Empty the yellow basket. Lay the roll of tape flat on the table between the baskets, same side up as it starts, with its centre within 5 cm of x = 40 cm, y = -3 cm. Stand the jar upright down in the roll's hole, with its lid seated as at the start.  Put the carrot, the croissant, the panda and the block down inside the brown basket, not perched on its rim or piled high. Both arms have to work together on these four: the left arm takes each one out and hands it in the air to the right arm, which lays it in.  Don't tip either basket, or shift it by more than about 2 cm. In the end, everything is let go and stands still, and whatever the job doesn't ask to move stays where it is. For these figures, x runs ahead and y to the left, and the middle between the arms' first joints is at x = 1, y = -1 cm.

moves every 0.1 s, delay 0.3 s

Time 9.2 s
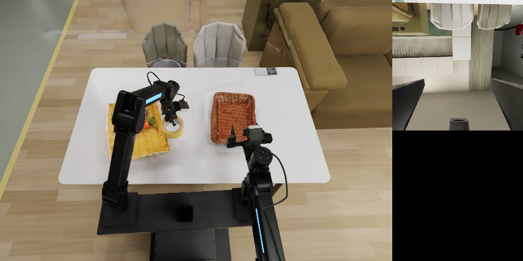C562 R547683352489509599401499489095 L468733390499600502466498594019

L533507506499505500490
L531513506499505501490
L524522503499505501490
L518528501500504501490
L509530501
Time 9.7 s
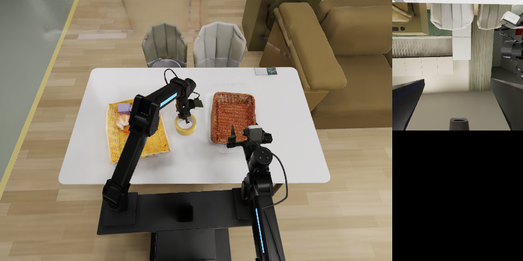C562 R547683352489509599401499489095 L485736395499600502475498597019

L505528503501502500490
L504519504
L503515504
L503513503
L503512503
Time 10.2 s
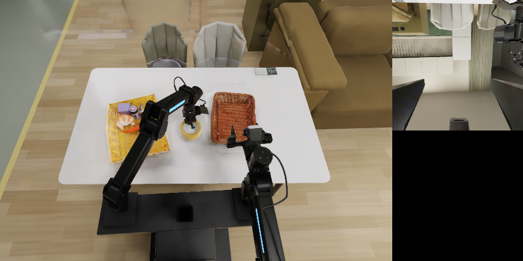C562 R547683352489509599401499489095 L490750395498600500479500598019

L502510502
L502507502
L503505503
L502505503
L502506502
